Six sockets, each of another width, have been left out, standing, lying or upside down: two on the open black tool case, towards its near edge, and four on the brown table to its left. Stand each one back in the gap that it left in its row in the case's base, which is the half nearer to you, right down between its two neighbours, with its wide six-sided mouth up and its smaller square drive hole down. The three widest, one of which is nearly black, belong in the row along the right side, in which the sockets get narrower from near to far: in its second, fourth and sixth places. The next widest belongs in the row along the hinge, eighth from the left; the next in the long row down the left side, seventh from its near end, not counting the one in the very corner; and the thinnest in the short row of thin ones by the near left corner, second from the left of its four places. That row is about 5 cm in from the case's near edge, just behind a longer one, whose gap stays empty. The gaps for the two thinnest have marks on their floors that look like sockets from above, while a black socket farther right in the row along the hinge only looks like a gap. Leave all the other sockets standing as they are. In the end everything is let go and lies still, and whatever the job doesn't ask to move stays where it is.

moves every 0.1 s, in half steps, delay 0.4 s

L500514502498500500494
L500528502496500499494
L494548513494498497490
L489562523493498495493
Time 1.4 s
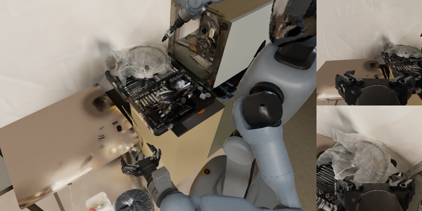C549 R511681544453584527552502585103e630580512 L476679357453530583587503549104e599681292

L494548525495500495500e497494493
L489540535494500497493e489494492
L483544544492498497494
L484546556493500495500
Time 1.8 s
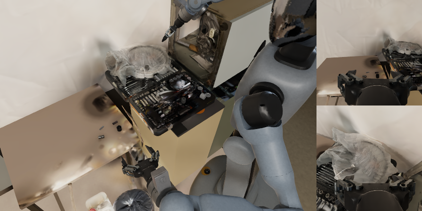C549 R511681544453584527552502585103e630580512 L475688360452535581587503550094e599681292

L481540562493500495493
L479536564492500497494
L480532566492500497500e455500489
L478530566493500495493e449496486
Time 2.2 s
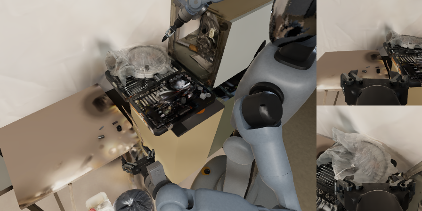C549 R511681544453584527552502585103e630580512 L472696366452539579586503551088e597682291

L480528566493500495494
L478528566495500495500
L488516543
L486516540496500497494e455486487
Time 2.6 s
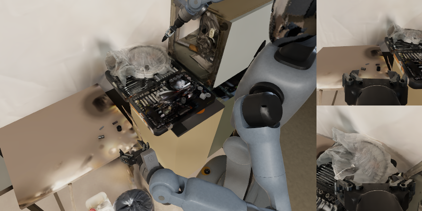C549 R511681544453584527552502585103e630580512 L467705379453546575585503552080e587684291

L479526549492498497494e438484485
L479532564491500495500
L486518538
L484516538496500497494e450488497
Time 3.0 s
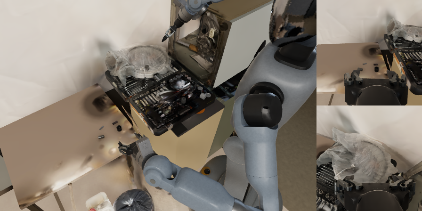C549 R511681544453584527552502585103e630580512 L463709389453549573585502553075e577685291

L479528549492498497495e432484498
L477534561491498495500
L479536564493498495493
L475536561493500495494e424498523
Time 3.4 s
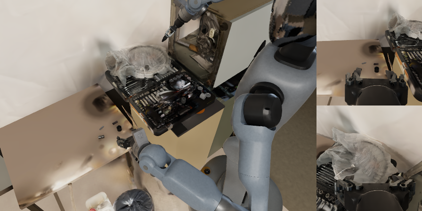C549 R511681544453584527552502585103e630580512 L460714399454554571585502553069e565684291

L475536559493500495495e418488522
L481522532
L487528534497498495494
L481540544493498495495e442494526
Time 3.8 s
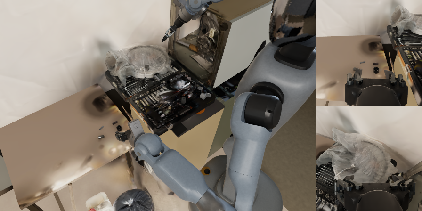C549 R511681544453584527552502585103e630580512 L456721411456560567584501554061e553684294

L478546553493498495500e428488534
L481526530
L486532526494500497494
L483546534492498497494e461504535
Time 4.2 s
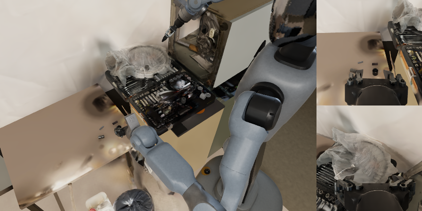C549 R511681544453584527552502585103e630580512 L452728420457564564584501555056e541683299

L482552540493498495495e457504542
L486534524
L486528514496498497500
L492534513e476492515
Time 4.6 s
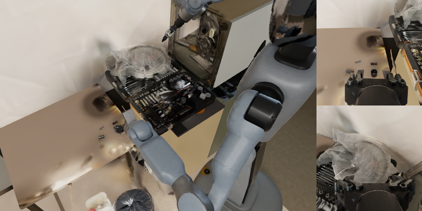C549 R511681544453584527552502585103e630580512 L449736427458567561583502556051e533683304

L494534513496498497500e470484510
L491526505
L493518507
L495516507498500498500e479484505
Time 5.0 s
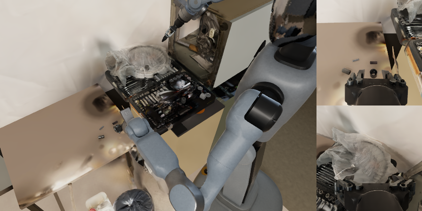C549 R511681544453584527552502585103e630580512 L447742431459570559583501556049e528684310

L497514506e473476502
L490508503
L495512503
L497510506498500500500e481484505
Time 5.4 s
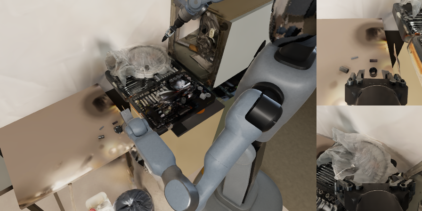C549 R511681544453584527552502585103e630580512 L447748433461572557583500557049e524682312

L497508506e475476502
L494502501
hold
hold
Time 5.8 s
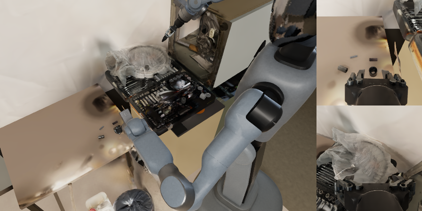C549 R511681544453584527552502585103e630580512 L446750434461572557582500557049e520679312

hold
hold
hold
hold
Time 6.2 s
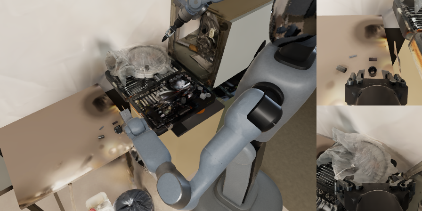C549 R511681544453584527552502585103e630580512 L446751434460573556583501556049e518677313

L497514504
L495530507
L495534509500498498493
L495530509500498498493e486496516
L495514507500500500494e480486509
L493510503498500502493
L493506505500500500494
L499508504500500500460
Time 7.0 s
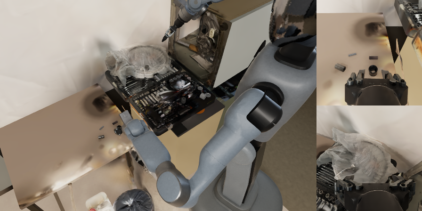C549 R511681544453584527552502585103e630580512 L445755436460572556582500557046e518679315

L500504502500500500462e494492501
L502502502500500500472e494492501
L502502498498502500472
L500502498500500500472
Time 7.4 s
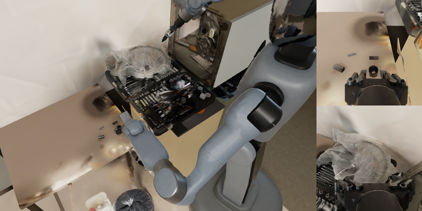C549 R511681544453584527552502585103e630580512 L444757436460573556582501557033e516678317

L500496498
L500490500
L502480500
L502472502
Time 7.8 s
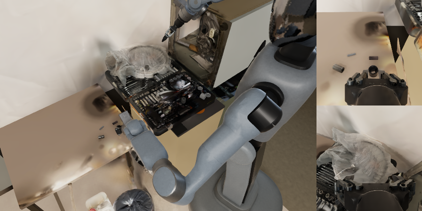C549 R511681544453584527552502585103e630580512 L444757437460572556582501557029e515677317

L501478504e486478496
L501490504e488482498
L501494504
L501496504
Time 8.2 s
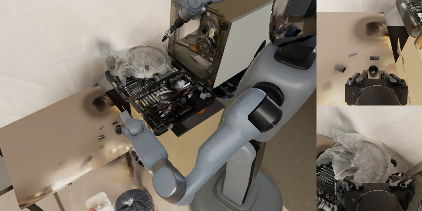C549 R511681544453584527552502585103e630580512 L444755436460573556582501558029e514676316

L501496504
L501496504
L502496502
L500498502
